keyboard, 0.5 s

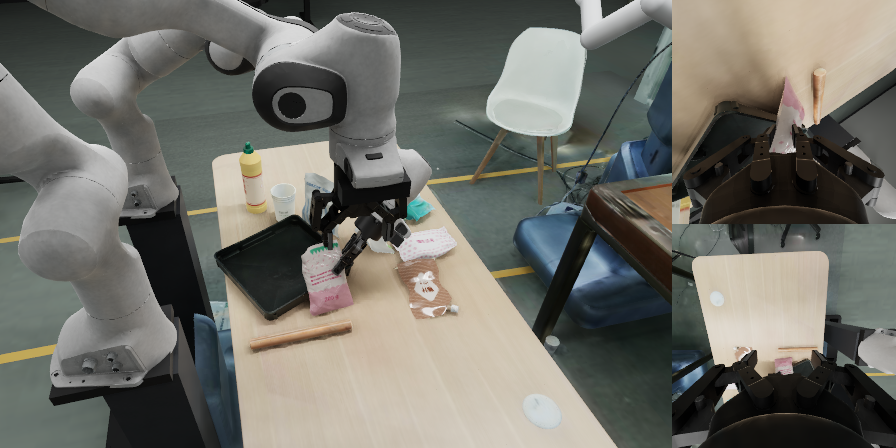R 34 491 562, 0 100 0, -97 0 -22, 85. L 7 824 843, -60 72 -36, -4 -47 -88, 24. Camera 909, 0 63 77, 100 0 0

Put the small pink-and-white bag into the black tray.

L> r26 s1 x24
